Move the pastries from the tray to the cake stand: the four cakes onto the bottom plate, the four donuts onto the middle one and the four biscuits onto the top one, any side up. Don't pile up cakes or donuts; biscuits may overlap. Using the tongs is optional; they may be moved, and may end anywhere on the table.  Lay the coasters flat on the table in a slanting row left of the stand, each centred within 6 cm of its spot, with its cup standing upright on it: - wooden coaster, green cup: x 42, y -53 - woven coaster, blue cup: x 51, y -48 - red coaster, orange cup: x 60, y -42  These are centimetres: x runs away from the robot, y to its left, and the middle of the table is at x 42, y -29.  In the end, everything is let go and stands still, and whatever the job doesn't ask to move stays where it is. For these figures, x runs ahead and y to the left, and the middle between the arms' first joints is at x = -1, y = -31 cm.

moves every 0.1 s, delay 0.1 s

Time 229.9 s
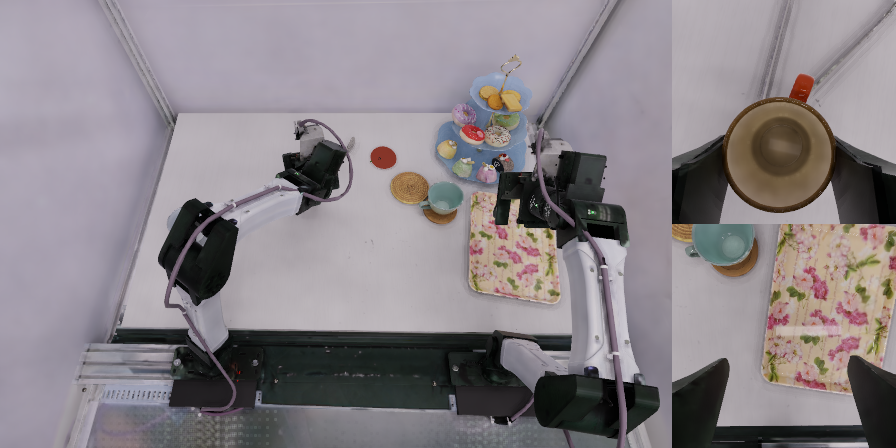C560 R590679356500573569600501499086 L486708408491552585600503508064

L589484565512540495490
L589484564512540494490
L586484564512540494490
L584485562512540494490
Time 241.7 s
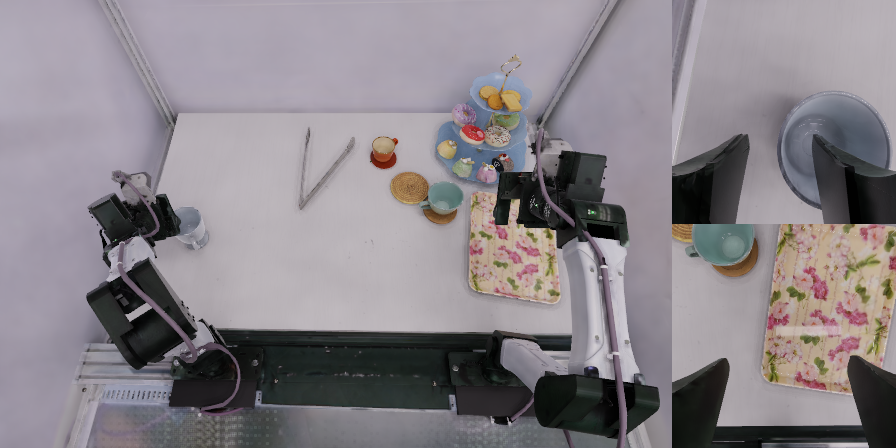C560 R590679356500573569600501499086 L392716378497554584599490510045

L501508502
L502502502501501500460
L502501501501501500460
L503502500500501499468
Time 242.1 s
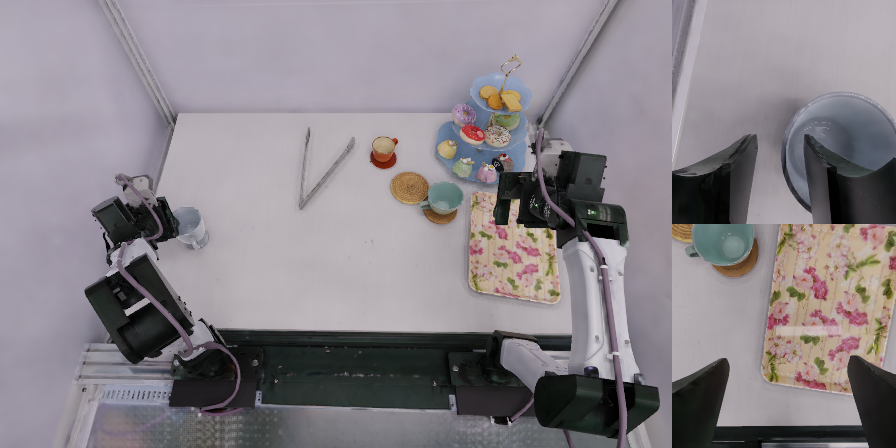C560 R590679356500573569600501499086 L392717379497552585599491509008

L502504499499500499493
L503504499499500499493
L503504499499500499493
L503504499
L502504499
L502484498
L501464498
L515450502499502499493
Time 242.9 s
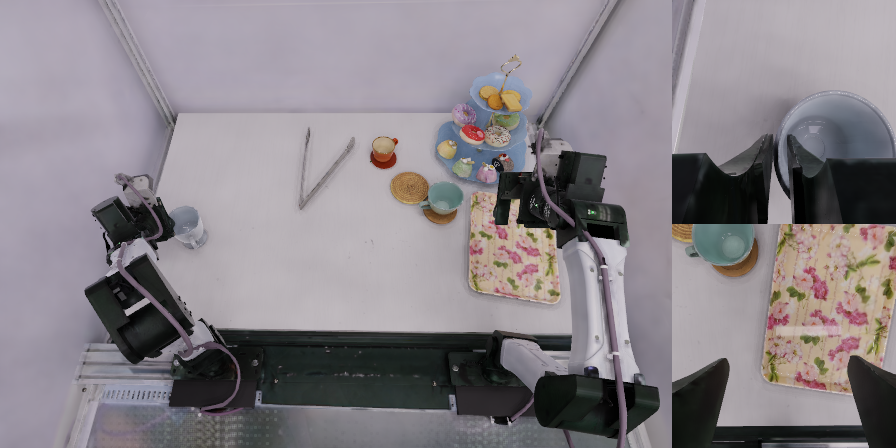C560 R590679356500573569600501499086 L392716378498554584599490509008

L529437508501505500493
L553447517502509501493
L575466521501512500493
L585484522499512498493
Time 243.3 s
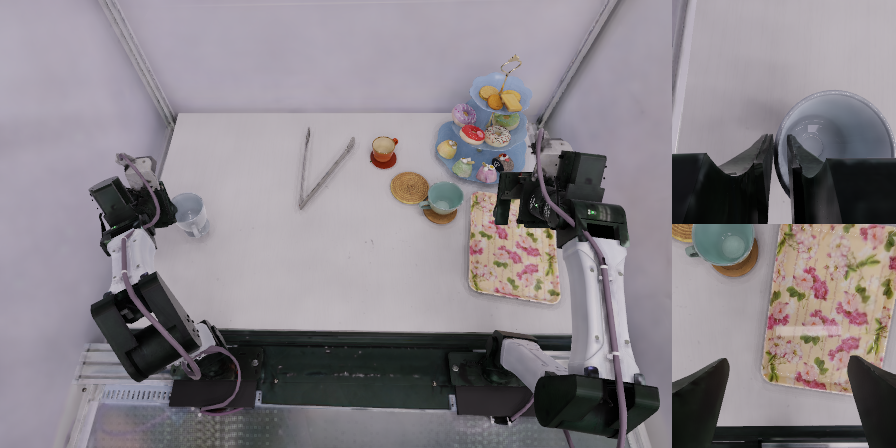C560 R590679356500573569600501499086 L405702383506552585600493498008

L584491521499510498493
L578488523501508498493
L575485527502506499493
L574482532504506499493
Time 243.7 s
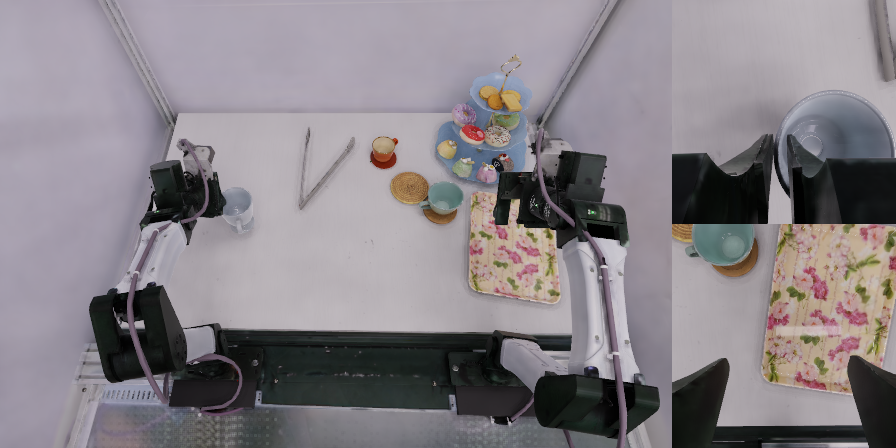C560 R590679356500573569600501499086 L434705386523558578597491479008

L575477537506506498493
L577472540508507498493
L579471541509507497493
L581470541510508496493
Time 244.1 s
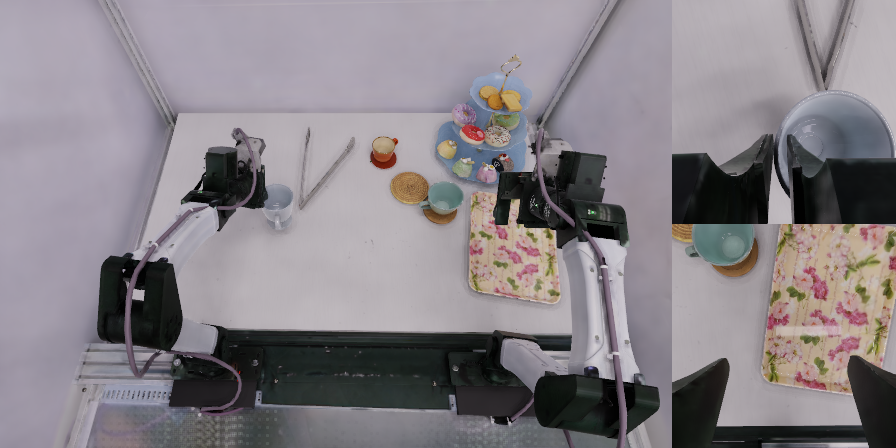C560 R590679356500573569600501499086 L459706394533561572593491465008

L583470540509508495493
L584471539509508495493
L585470539508509495493
L587471536508509495493
